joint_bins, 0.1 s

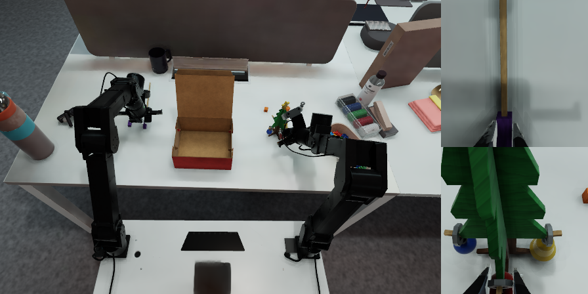R joints -6 96 46 7 -28 -25, 416 -268 59, 68 40 -62, 50 -87 -1, 18. L joints -2 126 101 -51 -1 -5, 476 287 23, 22 2 -98, 6 -100 0, 12. Camera -182 -1 871, 54 -2 -84, 0 -100 3

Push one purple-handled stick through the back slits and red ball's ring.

128 128 128 128 128 128 35 128 128 128 128 128 128 65
